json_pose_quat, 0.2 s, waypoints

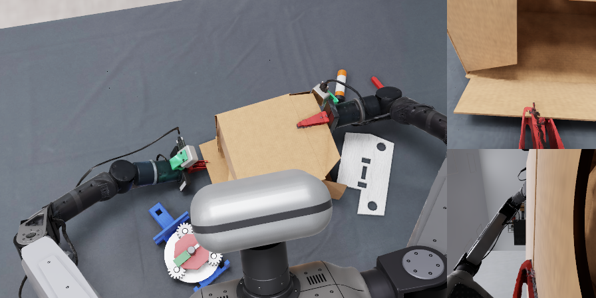R 431 -217 140, -5 100 0, 0 0 -100, 3. L 429 26 17, 9 -92 -39, -99 -10 2, 0. Camera -26 80 1287, 36 -8 -93, -22 -98 0
{"right": {"position": [0.431, -0.217, 0.140], "rotation": [0.708, -0.706, -0.016, 0.017], "gripper": 0.003}, "left": {"position": [0.429, 0.026, 0.017], "rotation": [0.375, 0.623, -0.555, 0.405], "gripper": 0.000}}

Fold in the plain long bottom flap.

{"right": {"gripper": 0.000}, "left": {"position": [0.435, 0.009, 0.042], "rotation": [0.370, 0.622, -0.556, 0.409]}}
